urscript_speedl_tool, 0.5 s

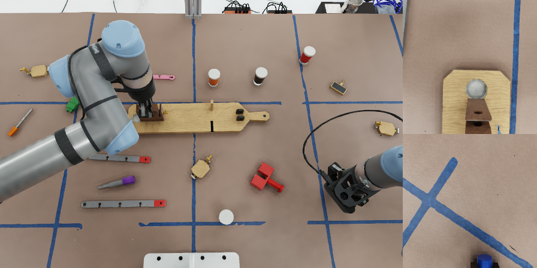R 417 798 126, 0 100 0, -55 0 84, 16. L -149 731 357, 0 100 -1, -4 1 100, 27. Camera 813, 1 94 35, 100 -2 0

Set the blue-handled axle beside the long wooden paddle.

speedl(in_tool([0.006, 0.004, -0.015, 0.00, 0.00, 0.00]), a=5) # right
rq_move(255) # right
speedl(in_tool([0.000, 0.000, 0.000, 0.00, 0.00, 0.00]), a=5) # left
rq_move(255) # left
